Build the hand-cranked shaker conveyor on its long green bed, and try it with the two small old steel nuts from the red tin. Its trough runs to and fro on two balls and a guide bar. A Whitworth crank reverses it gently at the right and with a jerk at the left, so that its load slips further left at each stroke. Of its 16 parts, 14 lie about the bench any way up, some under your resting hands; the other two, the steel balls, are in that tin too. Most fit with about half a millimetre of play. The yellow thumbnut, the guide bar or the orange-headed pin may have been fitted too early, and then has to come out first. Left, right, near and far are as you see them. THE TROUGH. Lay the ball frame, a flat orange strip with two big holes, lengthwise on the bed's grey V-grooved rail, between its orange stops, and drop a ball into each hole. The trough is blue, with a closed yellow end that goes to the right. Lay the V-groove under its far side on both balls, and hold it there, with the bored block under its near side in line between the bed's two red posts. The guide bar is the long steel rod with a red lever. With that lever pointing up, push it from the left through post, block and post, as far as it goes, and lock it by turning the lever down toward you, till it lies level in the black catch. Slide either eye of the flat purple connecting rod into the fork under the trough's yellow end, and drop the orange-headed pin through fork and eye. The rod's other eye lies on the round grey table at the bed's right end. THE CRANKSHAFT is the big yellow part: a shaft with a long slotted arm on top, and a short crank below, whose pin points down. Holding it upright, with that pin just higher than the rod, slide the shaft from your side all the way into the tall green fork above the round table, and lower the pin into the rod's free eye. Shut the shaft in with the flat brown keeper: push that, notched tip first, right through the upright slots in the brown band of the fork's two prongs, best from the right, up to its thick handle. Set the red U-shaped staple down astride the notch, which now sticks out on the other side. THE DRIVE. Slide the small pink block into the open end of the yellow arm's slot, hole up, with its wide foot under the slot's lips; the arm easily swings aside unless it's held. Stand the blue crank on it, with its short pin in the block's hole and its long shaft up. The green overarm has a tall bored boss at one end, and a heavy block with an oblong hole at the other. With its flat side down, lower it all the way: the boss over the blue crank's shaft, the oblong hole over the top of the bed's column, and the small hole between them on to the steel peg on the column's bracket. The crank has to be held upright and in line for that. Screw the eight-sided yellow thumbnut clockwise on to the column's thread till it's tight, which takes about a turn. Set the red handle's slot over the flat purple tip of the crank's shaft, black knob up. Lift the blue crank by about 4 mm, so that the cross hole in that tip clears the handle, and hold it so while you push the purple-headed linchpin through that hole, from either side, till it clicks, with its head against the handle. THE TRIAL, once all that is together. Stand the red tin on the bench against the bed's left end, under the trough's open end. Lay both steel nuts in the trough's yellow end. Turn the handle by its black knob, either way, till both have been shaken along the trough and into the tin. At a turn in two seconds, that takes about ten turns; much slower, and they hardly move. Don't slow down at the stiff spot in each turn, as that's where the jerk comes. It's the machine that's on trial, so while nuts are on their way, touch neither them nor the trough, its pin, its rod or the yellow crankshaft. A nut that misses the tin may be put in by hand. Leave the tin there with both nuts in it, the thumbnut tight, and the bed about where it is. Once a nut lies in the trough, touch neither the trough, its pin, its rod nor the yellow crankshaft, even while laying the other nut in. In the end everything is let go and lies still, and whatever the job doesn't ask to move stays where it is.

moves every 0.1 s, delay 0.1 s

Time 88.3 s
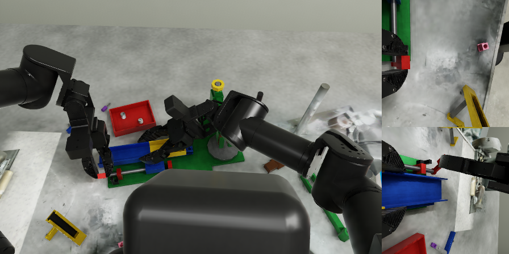C555 R465699366415551484482501598054e576641316 L442696346506596471402500480022e402592312

L507500501
L507500501
L507500502
L507500502
L506500501
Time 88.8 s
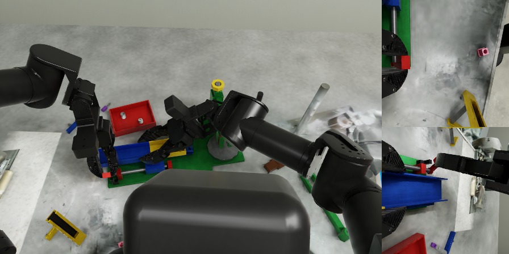C555 R465699366415551484482501598054e576641316 L445696347506595471402500480022e404592313

L506500501
L507500502
L507500502
L507500501
L507500501
